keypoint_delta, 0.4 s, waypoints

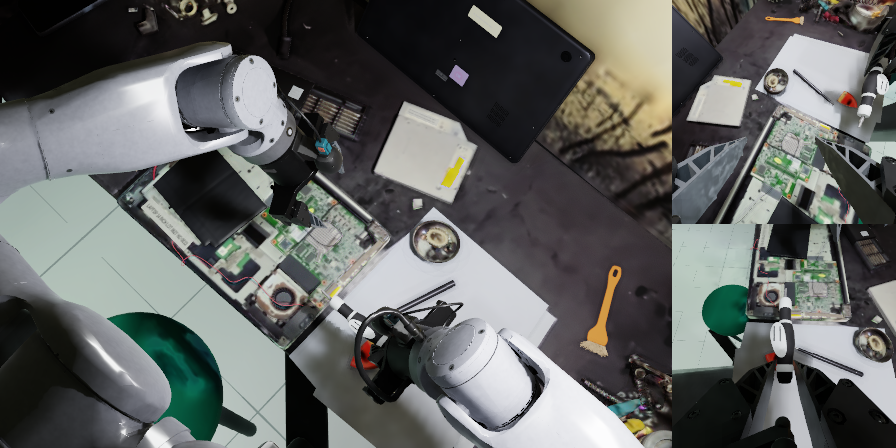R 58 1001 180, -34 89 31, 66 -1 75, 19. L -13 975 368, 45 88 -13, -28 0 -96, 80. Camera 1102, 0 95 32, 100 0 0

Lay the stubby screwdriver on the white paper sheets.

R500513402546499549531500506 L555524588473507494491507498
